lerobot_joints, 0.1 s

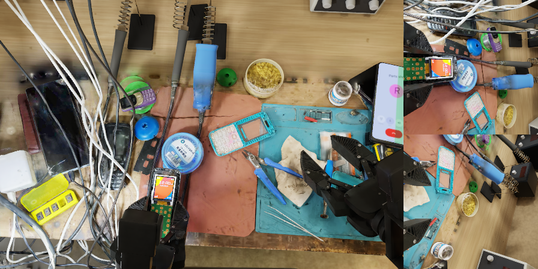R joints 33 -25 -1 -161 -23 67 3, 329 -133 85, 68 40 -61, 50 -86 0, 51. L joints 48 23 -22 -163 27 57 44, 230 120 50, 70 -6 -71, -9 -100 0, 48. Camera 156 51 752, 27 1 -96, 5 -100 0
{"right_j1.pos": 32.5, "right_j2.pos": -25.4, "right_j3.pos": -1.1, "right_j4.pos": -161.4, "right_j5.pos": -22.7, "right_j6.pos": 66.9, "right_j7.pos": 3.4, "right_grip.pos": 47, "left_j1.pos": 48.1, "left_j2.pos": 23.1, "left_j3.pos": -21.6, "left_j4.pos": -163.1, "left_j5.pos": 26.7, "left_j6.pos": 56.5, "left_j7.pos": 43.9, "left_grip.pos": 44}

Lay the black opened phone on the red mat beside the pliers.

{"right_j1.pos": 32.5, "right_j2.pos": -25.4, "right_j3.pos": -1.1, "right_j4.pos": -161.4, "right_j5.pos": -22.7, "right_j6.pos": 66.9, "right_j7.pos": 3.4, "right_grip.pos": 48, "left_j1.pos": 42.7, "left_j2.pos": 24.6, "left_j3.pos": -24.6, "left_j4.pos": -162.9, "left_j5.pos": 27.6, "left_j6.pos": 61.8, "left_j7.pos": 42.0, "left_grip.pos": 4}
